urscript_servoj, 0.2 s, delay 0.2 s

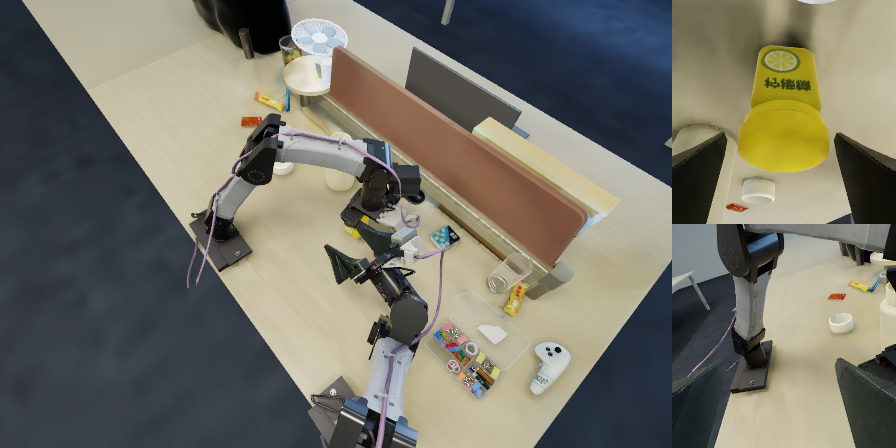R joints 29 72 24 76 -57 41, 182 -35 284, 3 96 26, 96 5 -28, 86. L joints -38 125 110 -75 -1 35, 324 86 91, 1 2 -100, -96 -28 -1, 86. Camera -23 -273 877, 30 41 -86, 79 -61 -1
servoj([0.5012, 1.2496, 0.4267, 1.3195, -0.9885, 0.7135]) # right
rq_move(2) # right
servoj([-0.6660, 2.1841, 1.9124, -1.3046, -0.0166, 0.6172]) # left
rq_move(2) # left

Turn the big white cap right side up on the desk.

rq_move(1) # right
servoj([-0.6674, 2.1732, 1.9417, -1.3418, -0.0127, 0.6245]) # left
rq_move(1) # left
